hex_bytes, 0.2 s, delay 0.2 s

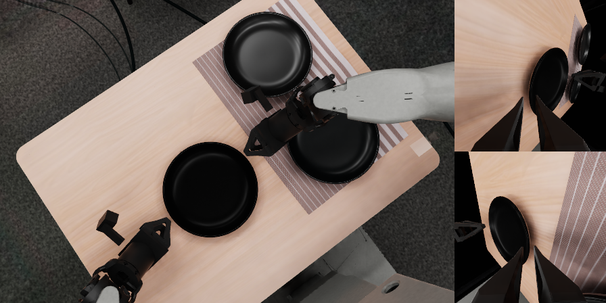R 64 866 148, -58 75 -31, 57 65 51, 19. L -122 864 -18, 35 75 57, 56 -65 51, 21. Camera 917, 1 99 16, 100 -1 0

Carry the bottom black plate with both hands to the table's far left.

8067FF7EE8067FD7F7C677FC7FD800800800800C05
